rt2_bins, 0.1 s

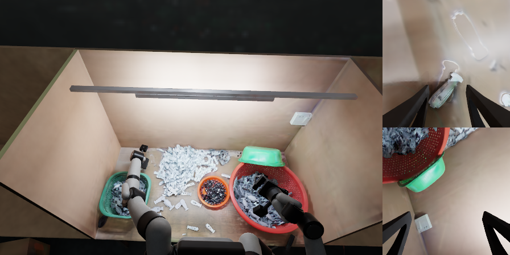R 277 -264 418, 77 1 -64, 33 85 41, 89. L 570 364 32, 30 -8 -95, -25 -97 0, 46. Camera -91 66 1234, 63 -1 -77, 1 -100 2

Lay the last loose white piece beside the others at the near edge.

0 128 128 128 128 128 128 3 129 128 127 128 128 128 121
